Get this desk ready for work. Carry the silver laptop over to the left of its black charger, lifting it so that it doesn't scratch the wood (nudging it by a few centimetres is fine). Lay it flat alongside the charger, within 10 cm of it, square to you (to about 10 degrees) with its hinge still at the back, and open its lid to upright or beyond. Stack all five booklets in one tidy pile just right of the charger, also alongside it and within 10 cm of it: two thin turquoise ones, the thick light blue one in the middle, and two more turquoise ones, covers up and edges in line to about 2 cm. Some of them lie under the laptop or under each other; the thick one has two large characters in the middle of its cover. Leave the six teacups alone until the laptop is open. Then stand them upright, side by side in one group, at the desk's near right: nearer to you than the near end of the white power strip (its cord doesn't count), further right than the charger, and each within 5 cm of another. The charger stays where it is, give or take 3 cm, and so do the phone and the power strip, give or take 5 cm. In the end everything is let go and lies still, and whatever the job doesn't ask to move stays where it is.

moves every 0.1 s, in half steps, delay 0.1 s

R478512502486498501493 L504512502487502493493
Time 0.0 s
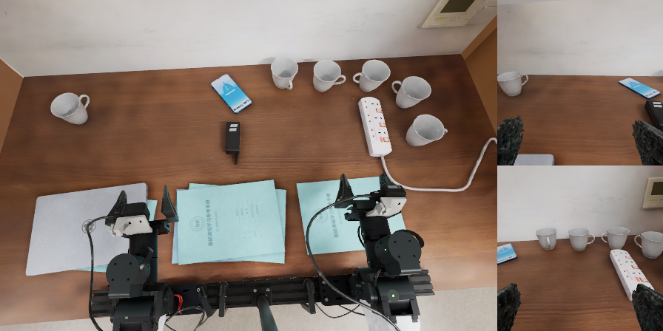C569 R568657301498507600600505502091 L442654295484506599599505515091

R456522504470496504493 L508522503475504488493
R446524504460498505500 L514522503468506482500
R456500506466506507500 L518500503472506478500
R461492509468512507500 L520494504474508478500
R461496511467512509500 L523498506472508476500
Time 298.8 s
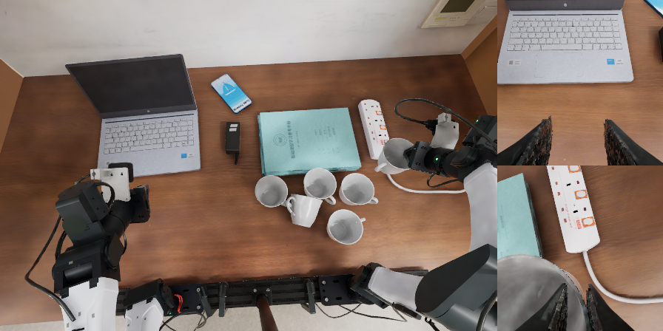C569 R605666314494586551597518483014 L436659298494572569600501507042

R478462448516478495490
R475468438514478497490
R472472424510478497490
R476468448514478495490
R478468452515478493490
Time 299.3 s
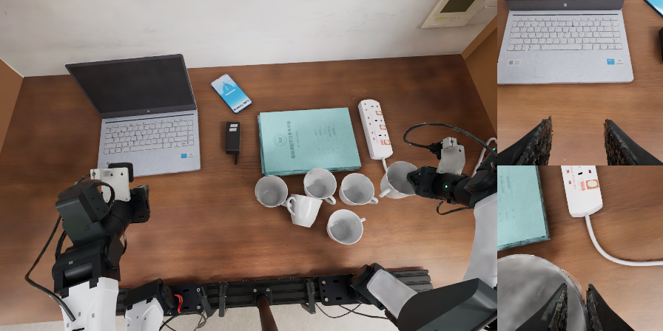C569 R603665299489587549598518489014 L436659298494572569600501507042

R477474442514476495490
R474476426510476495490
R478476452513478493490
R481498461515478493490
R479522460514478495490
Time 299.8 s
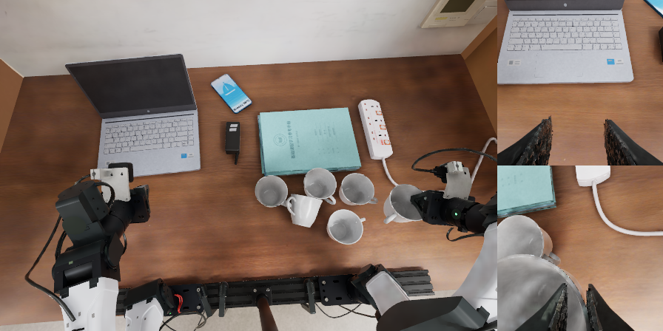C569 R601664286486587547598518496014 L436659298494572569600501507042

R476534454510480497490
R480544478513482493490
R486550497515486493490
R487552507514490495490
R487538509512492497490
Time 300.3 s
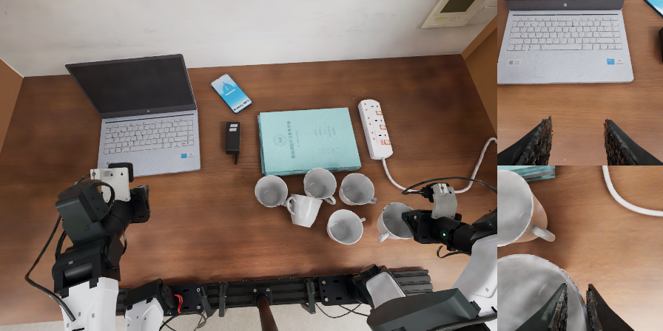C569 R600677278483588545598518502014 L436659298494572569600501507042

R489530509512494499490
R489526511510496499490
R489522511510496501490
R489516509510496501490
R489512511510496501490
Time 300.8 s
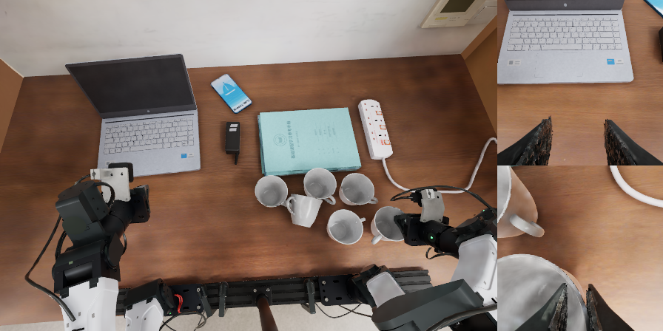C569 R599685278483587545598518503014 L436659298494572569600501507042

R491508511512496499490
R493506511512498499490
R491506511510498499490
R491508511510498499490
R491504511510498499490
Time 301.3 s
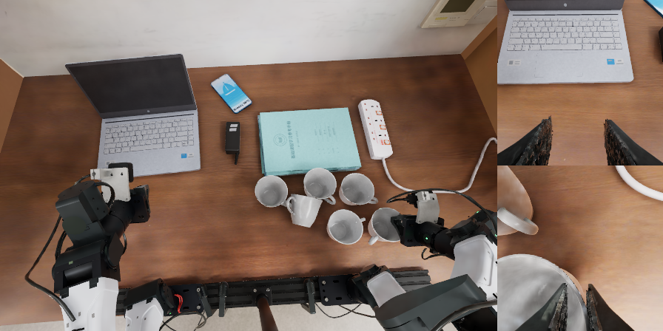C569 R600688279483587547598517504014 L436659298494572569600501507042

R491504507506498502490
R490504503
R490504503
R490504501
R490504501
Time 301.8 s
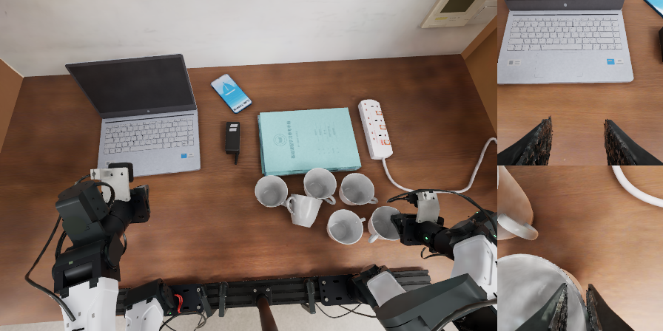C569 R600688279483586548598517504014 L436659298494572569600501507042

R490504501
R490504501
R490504501
R490504501504498500540
R492502501504498500540
R494498500504498500540
R500490504504498498528
R504472494504498498519
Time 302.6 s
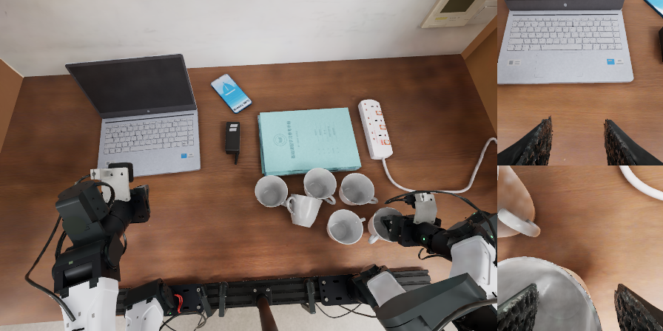C569 R598689279482586548598518504074 L436659298494572569600501507042

R507456483504498498506
R519422488507498491500
R534396501513496485500
R526382524513496483500
R511380541511496485500
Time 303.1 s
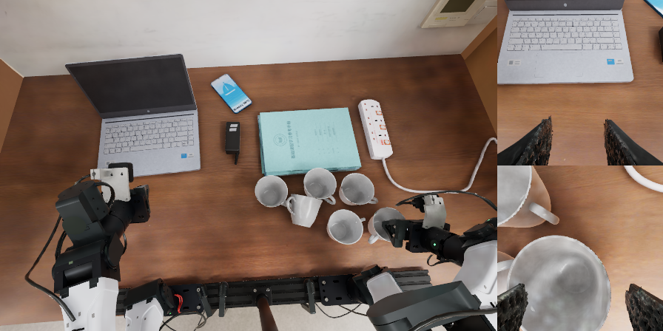C569 R598678275479586546598522503079 L436659298494572569600501507042

R480404548509502483500
R453432544507510483500
R454456528503516488500
R451474520499522492500
R443492519496524494500
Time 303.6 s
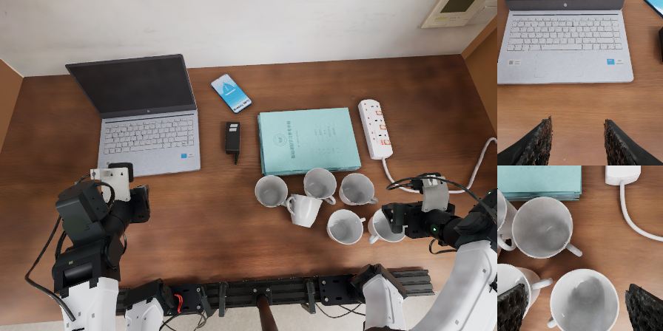C569 R589664283487586550599510508079 L436659298494572569600501507042

R451498512496524494500
R451496510493530493500
R447498512493530491500
R461496509497530492500
R464498505499536490500
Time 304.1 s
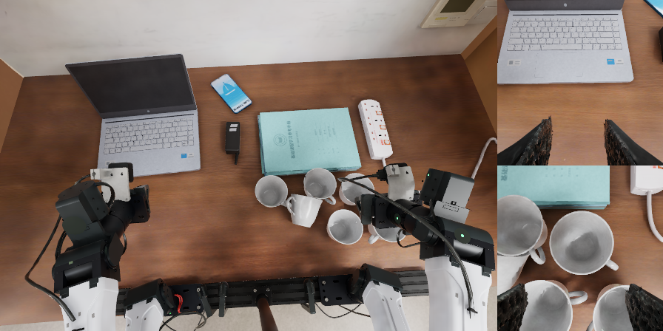C569 R573664287491587548600506507079 L436659298494572569600501507042

R456496506499536486500
R464494505501534488500
R468490503505538486500
R460488501507538483500
R466482503509534487500
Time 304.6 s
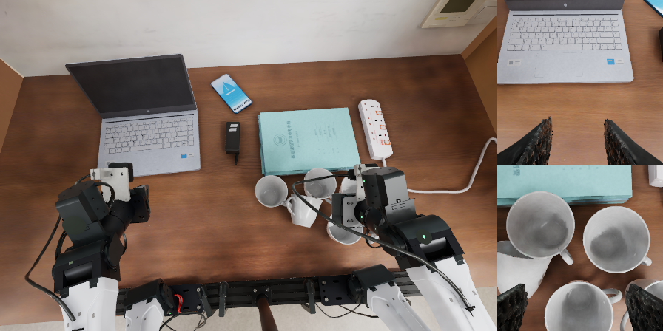C569 R559667285501591542600497502079 L436659298494572569600501507042

R466472505515536489500
R456470500517534489500
R458468503519530492500
R454474502522532494500
R447478494521530492500
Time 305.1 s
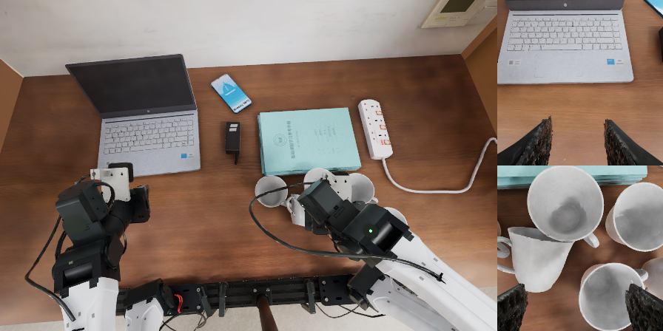C569 R548669281516590540599486493079 L436659298494572569600501507042

R446480496520526494500
R450494496520528498500
R453500494520526500500
R457506491518522499500
R463504495516520501500
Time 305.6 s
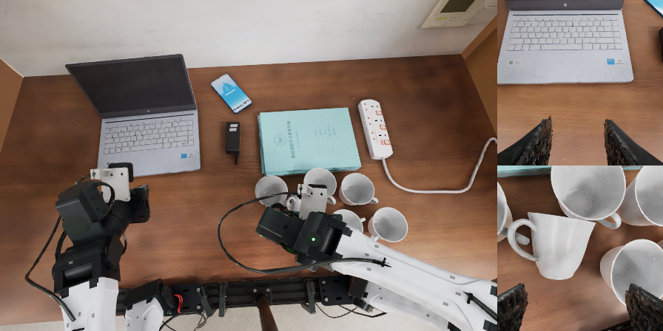C569 R537673276527588539596477485079 L436659298494572569600501507042

R470496502516516503500
R474492504516514503500
R476492506514510503500
R478492506514508503500
R479492508512506503500
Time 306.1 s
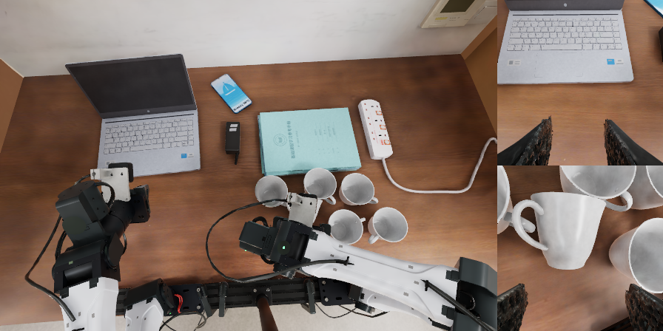C569 R534677273532587538594475478079 L436659298494572569600501507042

R479492508512504503500
R477492508512504503500
R477492508512504503500
R477488510512504505500
R481486512512502505500
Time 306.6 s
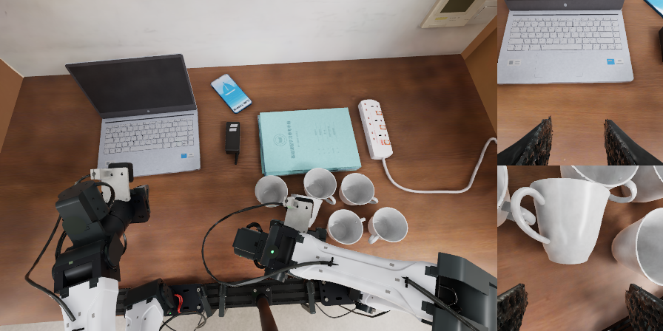C569 R533680271535585538593472476079 L436659298494572569600501507042

R481482514511502507500
R483482515511500507500
R483482515510500505500
R485482513510500505500
R487484513508500503500
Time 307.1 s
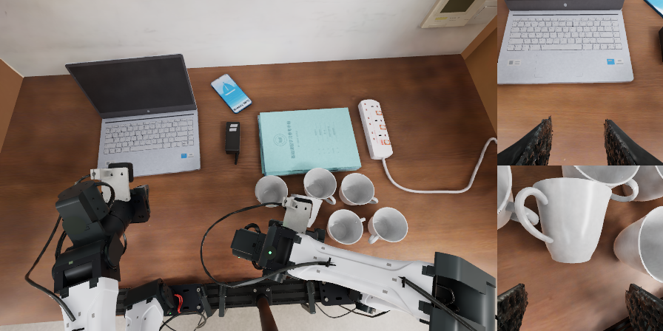C569 R531679272534585539593475474079 L436659298494572569600501507042

R493490509506500502500
R496494506
hold
hold
hold
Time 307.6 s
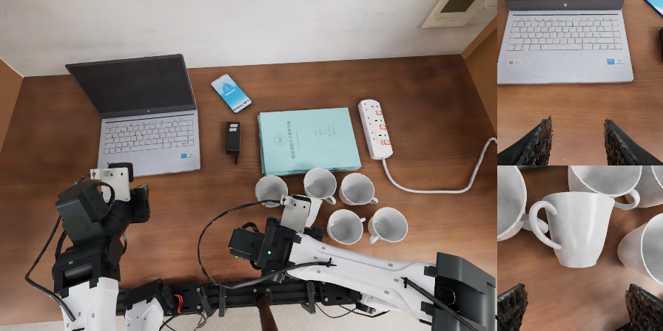C569 R530677273533584542594477474079 L436659298494572569600501507042

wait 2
R509524509502502500500
R514546521
R526560526502502496500
R542560523499502488500
R537542513497498488500
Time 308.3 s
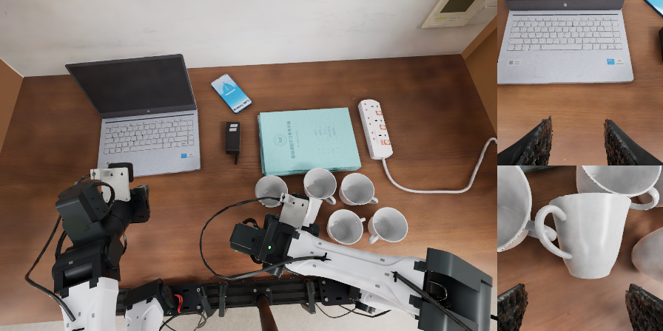C569 R530684277531584544594481470079 L436659298494572569600501507042

R535536511497496490500
R531534512497496492500
R533534509497498492500
R528528504495498490500
R526526504495498490500
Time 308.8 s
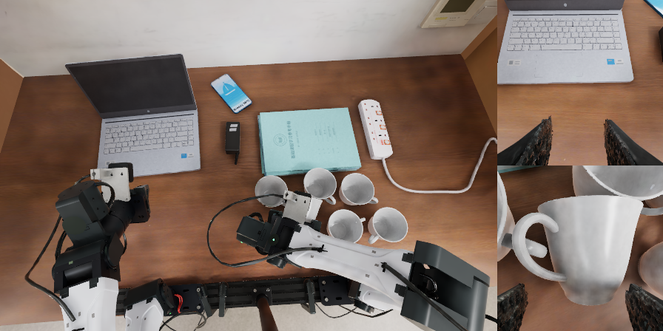C569 R532689280532584544593480470079 L436659298494572569600501507042

R526526504495498492500
R528526504495498492500
R528526502495498492500
R524528504496496494500
R520526502496498494500
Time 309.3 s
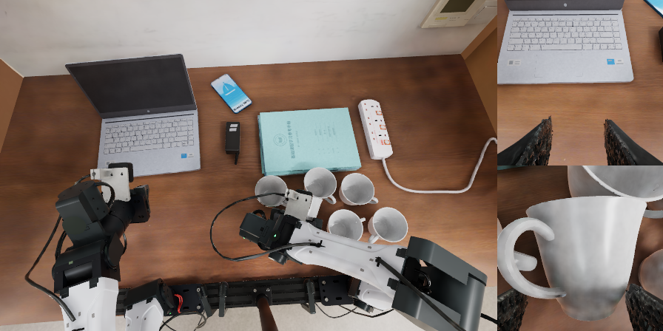C569 R534692282533583545593479470079 L436659298494572569600501507042

R518520499496498494500
R518516495496498496500
R518514495496498496500
R516512495496498496500
R516512495496498496500
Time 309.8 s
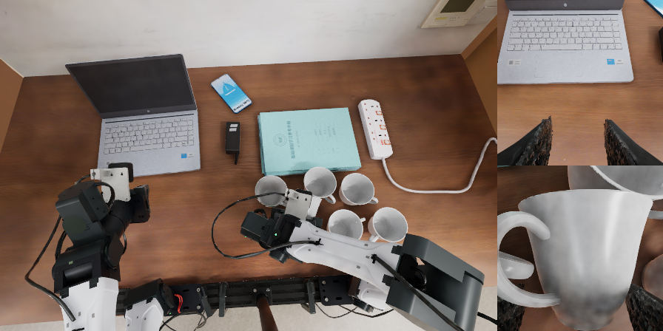C569 R535694282534583544593478471079 L436659298494572569600501507042

R514508495
R510506495
R504502498
hold
hold
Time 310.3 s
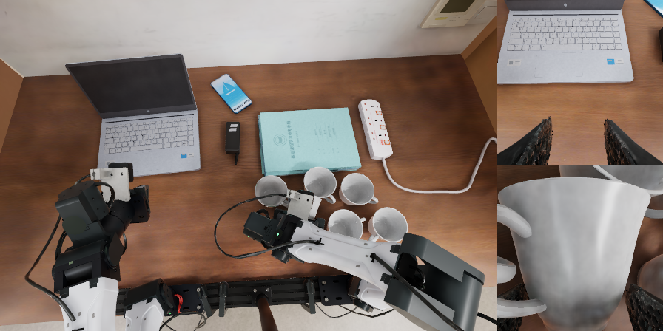C569 R537695282535583543593475472079 L436659298494572569600501507042

R498500498500502502474
R498500498500502502474
R498498500500502502487
R498498500500502502487
R498498500500502502487
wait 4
R495494490
R492490481
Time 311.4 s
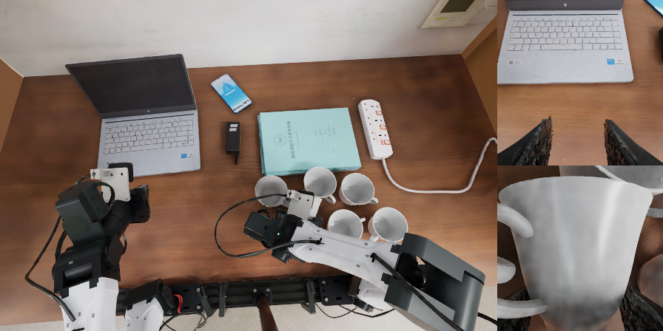C569 R537695282535583543593476472067 L436659298494572569600501507042

R487482469492500503490
R481474465489498507490
R471464464483498511490
R465460465479498516490
R451464466477496516490
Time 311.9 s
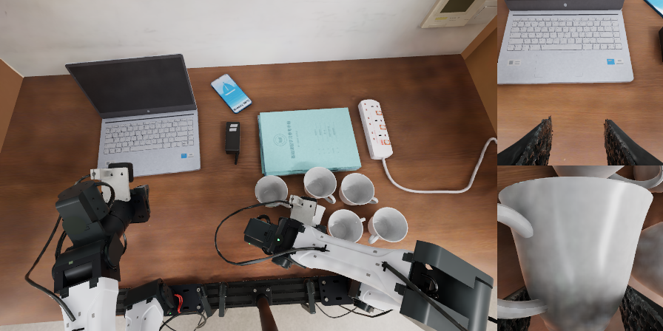C569 R537690273535588531593473474067 L436659298494572569600501507042

R439468465475492514490
R422476474477488512490
R412484481481484508490
R411492485482480503490
R413494487482476501490
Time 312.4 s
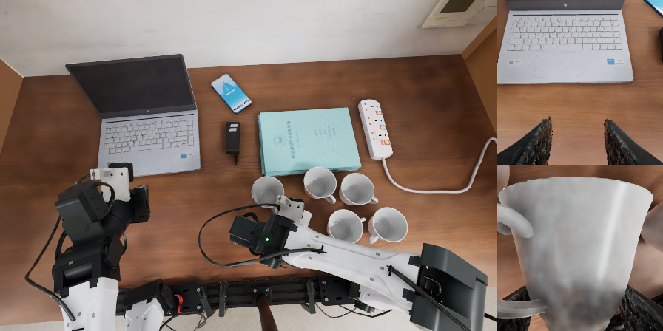C569 R524685268527594519595477481067 L436659298494572569600501507042

R411496495486468501490
R410496501490460501490
R415500511496450500490
R421500518500444498490
R428502524504442498490
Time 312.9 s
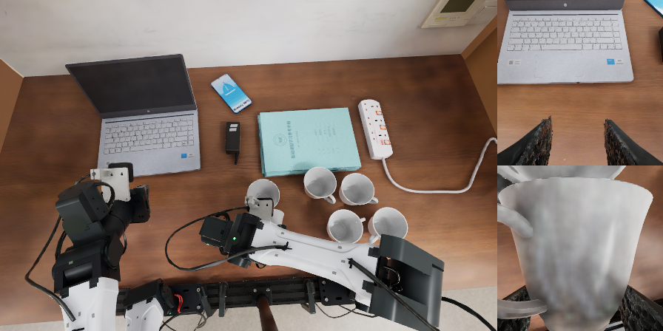C569 R509685268521596517598478502067 L436659298494572569600501507042

R428502532508440497490
R433502538512438497490
R431504542516438499490
R435504545520438498490
R438504547522440498490
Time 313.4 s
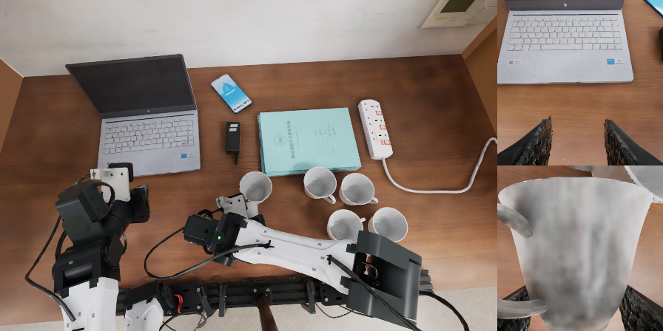C569 R498686273510596525593482532067 L436659298494572569600501507042

R440506555526442500490
R445508559528444502490
R455514562530446502490
R475524560530452498490
R496522545523464490490
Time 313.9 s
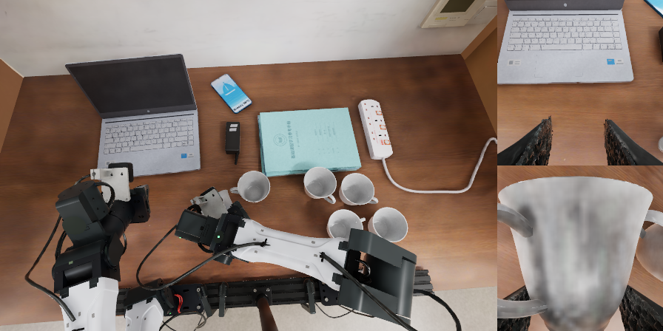C569 R485688283488591540581486557067 L436659298494572569600501507042

R497516538521468490490
R491514537520472496490
R489514537520474498490
R496514530518478495490
R500516522516482495490
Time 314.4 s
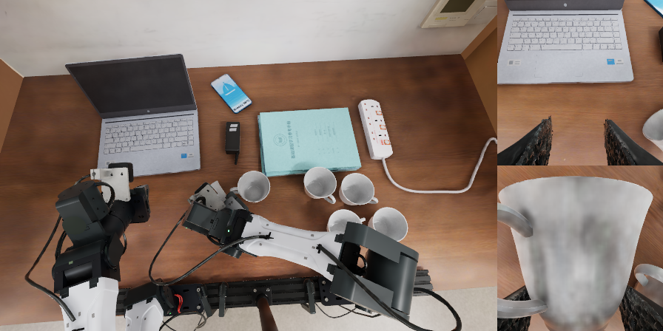C569 R482691290478586546572482567067 L436659298494572569600501507042

R499518516512486495490
R503520514511490493490
R503522512509494493490
R505528510507496493490
R507530507507498493490
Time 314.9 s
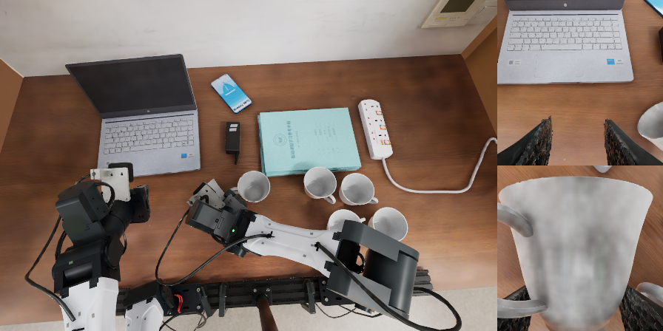C569 R481693291474583549569481570067 L436659298494572569600501507042

R509524507505498494490
R509518507505498492490
R505512508505498494490
R505512508505498494490
R505512508505500494490
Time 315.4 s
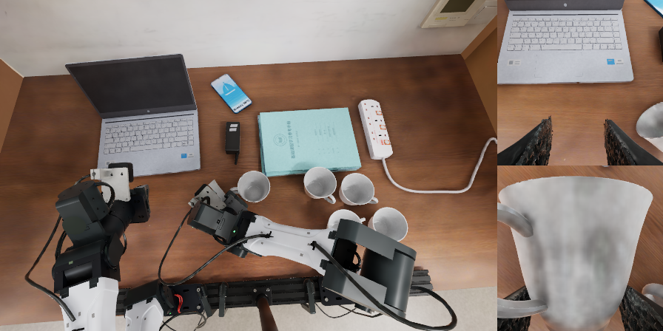C569 R482695291474583549568480570067 L436659298494572569600501507042

R504510506505500494490
R504508504
R504508502
R504508500
R502508498
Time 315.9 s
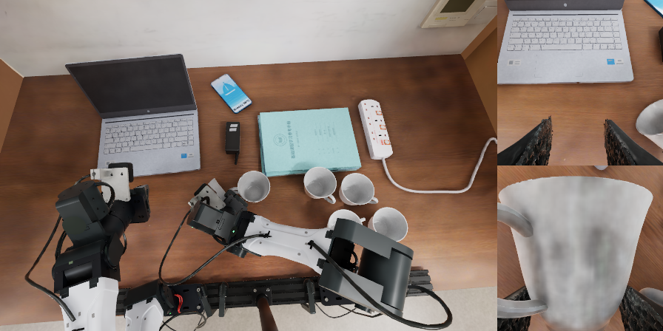C569 R482695293475582552568477570067 L436659298494572569600501507042

R502508498
R502508496
R502506496498500498517
R502504496498500498517
R505498494498500500512
